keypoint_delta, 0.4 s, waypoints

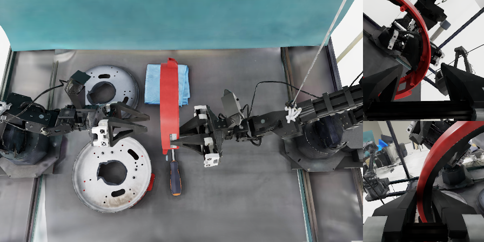R -11 678 202, -99 -4 -15, -15 26 95, 14. L -84 640 231, 100 0 2, 2 -71 -70, 55. Camera 958, 1 94 34, 100 -1 0

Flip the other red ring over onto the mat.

R500500500498503513502496487 L535484495502500502497510505
